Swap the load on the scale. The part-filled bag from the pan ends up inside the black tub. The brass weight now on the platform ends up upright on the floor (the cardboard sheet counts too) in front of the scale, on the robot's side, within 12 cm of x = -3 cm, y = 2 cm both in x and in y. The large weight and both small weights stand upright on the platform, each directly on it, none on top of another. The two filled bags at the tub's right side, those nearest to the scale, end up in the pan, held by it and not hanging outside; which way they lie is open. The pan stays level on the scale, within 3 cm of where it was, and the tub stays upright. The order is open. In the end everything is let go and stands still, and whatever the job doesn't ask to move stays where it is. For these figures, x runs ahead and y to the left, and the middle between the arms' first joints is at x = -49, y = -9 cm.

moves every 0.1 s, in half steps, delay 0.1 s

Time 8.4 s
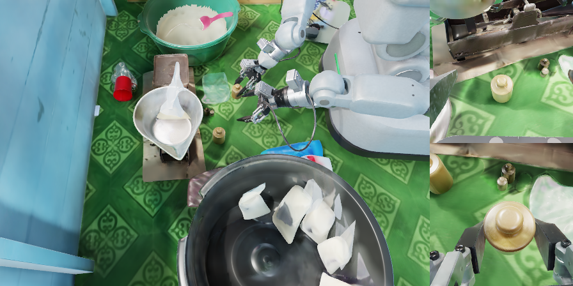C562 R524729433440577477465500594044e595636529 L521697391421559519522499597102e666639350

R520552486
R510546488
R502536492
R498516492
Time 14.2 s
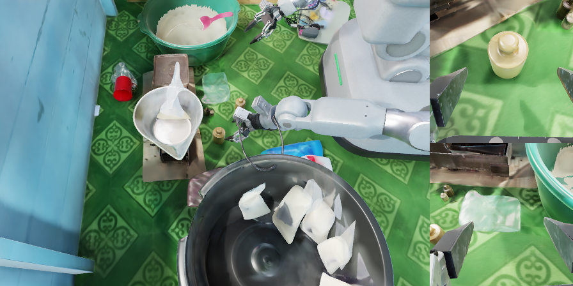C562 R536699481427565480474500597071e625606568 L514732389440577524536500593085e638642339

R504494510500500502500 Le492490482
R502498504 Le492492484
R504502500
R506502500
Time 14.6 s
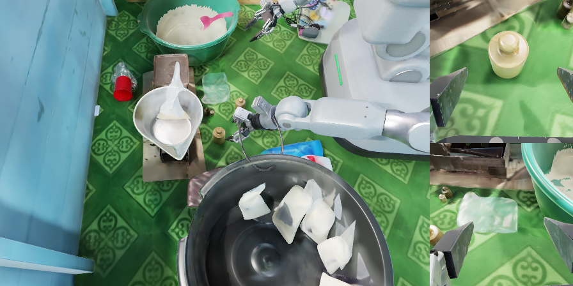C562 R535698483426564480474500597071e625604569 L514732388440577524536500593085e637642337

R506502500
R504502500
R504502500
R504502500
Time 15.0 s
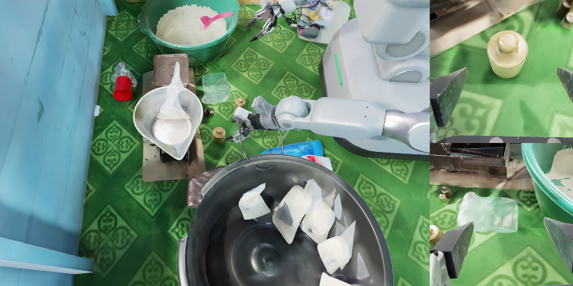C562 R536698483426564480474500597071e625604569 L514732389440577524536500593085e637642337

hold
hold
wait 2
L488516504
L474534510
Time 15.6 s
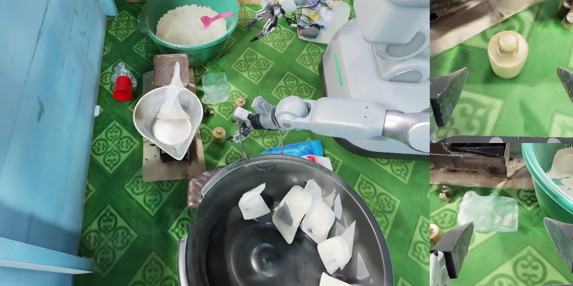C562 R536698483426565480474500597071e626604569 L514733389440577524536500593085e636642337

L470542512
L474538510
L480532506
L490518504
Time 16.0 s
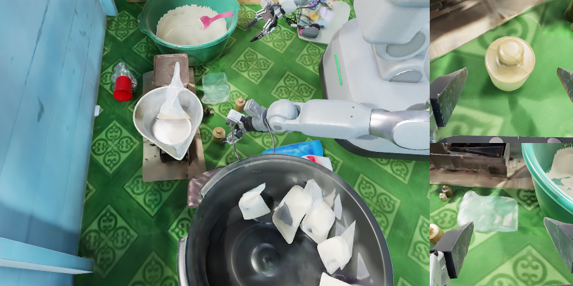C562 R536698483426565480474500597071e626604569 L508740391440576524536500593085e630645341

L492516504e482500498
L490516506e480500500
L490516502
L492514502
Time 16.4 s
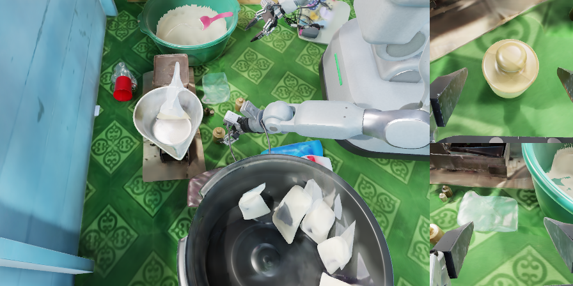C562 R536698483426565480474500597071e626604569 L506743391440576523536500593085e627645342

L494512506
L492512506
L492514506
L496510504
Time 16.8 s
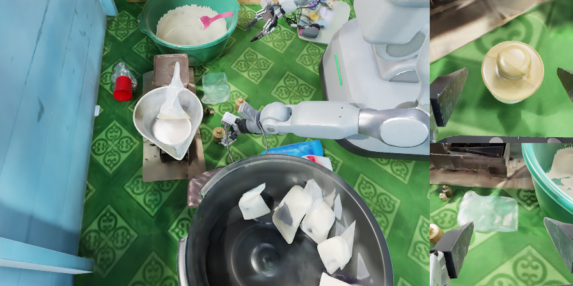C562 R536698483426565480474500597071e626604569 L504745392440576523536500593085e625646344

L500504502500502500460
L500500502500502500460
L500500500500500500460
L500502500500500500464
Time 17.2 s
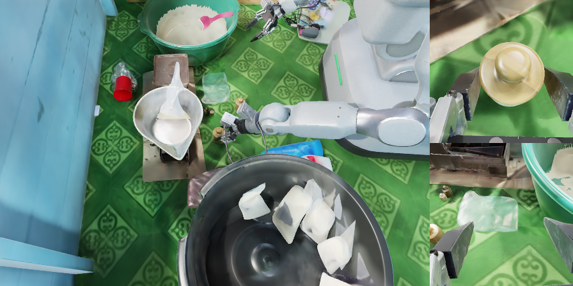C562 R536698483426565480474500597071e626604569 L504746392440576524536500593054e624646344

L502502502500500500469
L502502502500500500469
L502502502500500500469
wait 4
L504470506
L504438512
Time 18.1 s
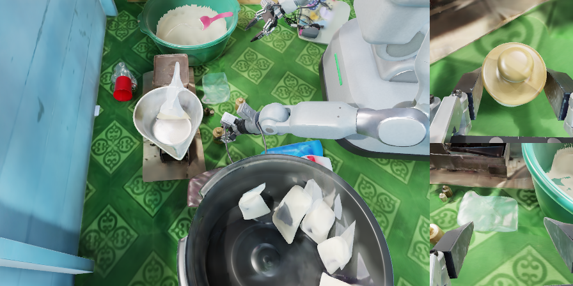C562 R536698483426565480474500597071e626604569 L504745392441577523536500593051e624646344

L492408544
L472386572504502508490
L470384594506504508490
L476392594506504506490e480504508
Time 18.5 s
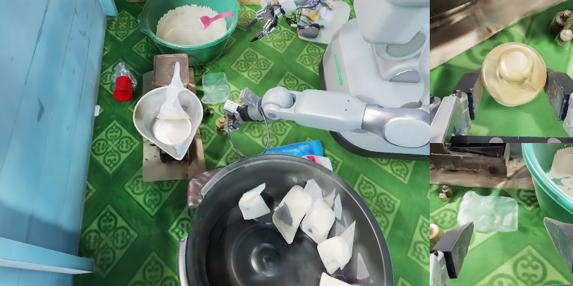C562 R536698483426565480474500597071e626604569 L506733399443579522537500593051e627646343

L474392590504504508490e470504508
L472390590502504508490
L474390594504504508490
L474390594502506508490
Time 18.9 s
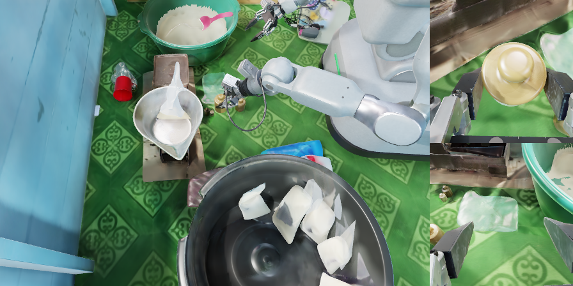C562 R536698483426565480474500597071e626604569 L505717415443579524537499593051e620645344

L466402582502506508490e394466480
L456412576502506508490
L446432562502504508490
L440446554502502506490
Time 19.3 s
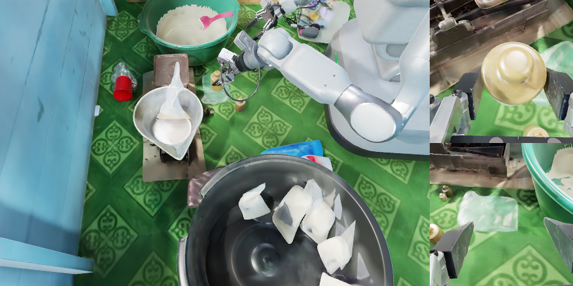C562 R536698483426565480474500597071e626604569 L499701432443578526540499591051e600640342

L432464540e422476520
L424470532e424472520
L418474526500502506490
L420478526502502506490
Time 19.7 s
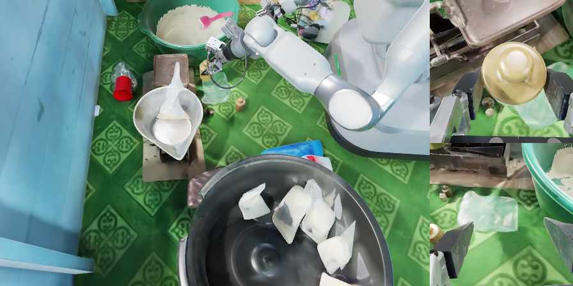C562 R536698483426565480474500597071e626604569 L490699438443578526541499591051e588636346

L420482524
L420482522e432464526
L418480524e428454524
L416478522
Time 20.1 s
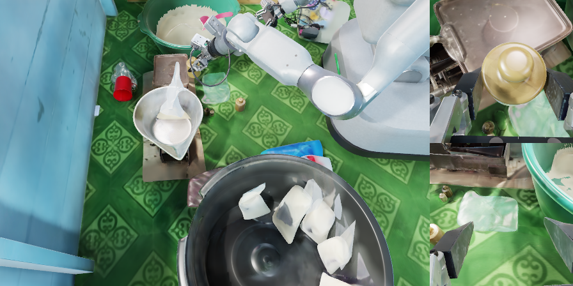C562 R536698483426565480474500597071e626604569 L477699442443578527541499591051e577632352

L418478524
L420482524502502504490
L418480522e438450538
L416480520e438446540
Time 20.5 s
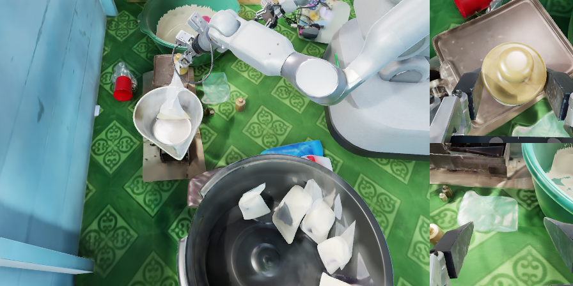C562 R536698483426565480474500597071e626604569 L464700447444578528543498590051e567627359

L442476512498500506490
L454490512
L460508516
L458506516e472472532
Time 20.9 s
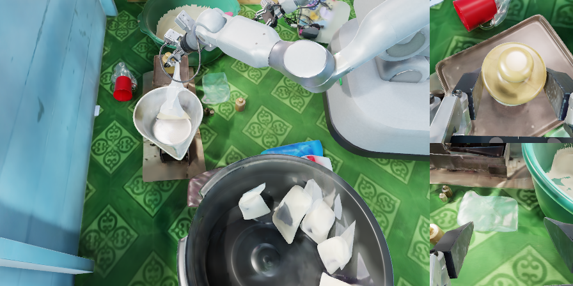C562 R536698483426565480474500597071e626604569 L455701449443578527543499590051e560621365

L466502508e474472520
L474498502
L484500506
L488502508
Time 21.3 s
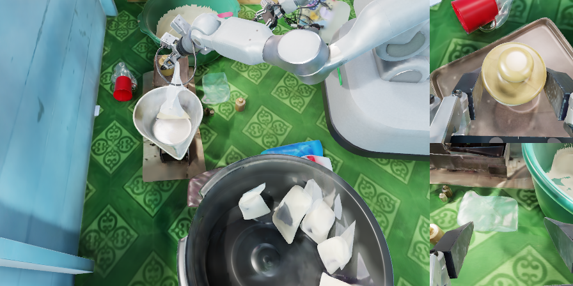C562 R536698483426565480474500597071e626604569 L451705449443577527542500591051e557618369

L490500508
L490502508e490486506
L490502508e488484506
L490498506
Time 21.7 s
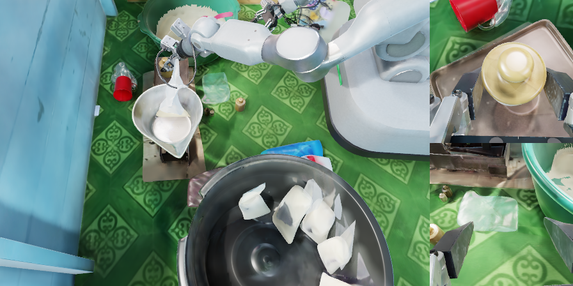C562 R536698483426565480474500597071e626604569 L450708450442577527542500591051e556617371

L494498504
L496496504
L498496504
L498498502
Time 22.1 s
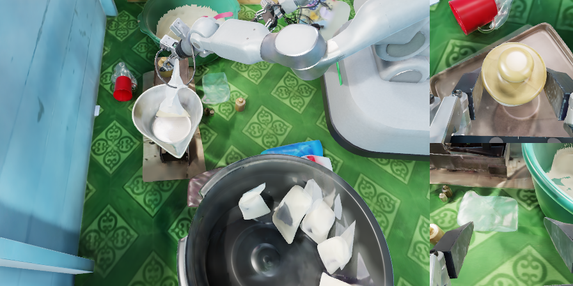C562 R536698483426565480474500597071e626604569 L450708450442577528542500591051e555617372

L498498502
L498496502
L498498502
hold
L498498502500500500528
L500498502500500500528
L500498502500500500524
L502502498500500500508
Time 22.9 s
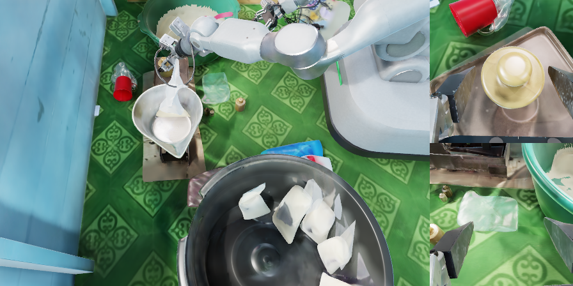C562 R536698483426565480474500597071e626604569 L449707451442576528542500591073e555616372

L502504498
L504504498
L502504498
hold
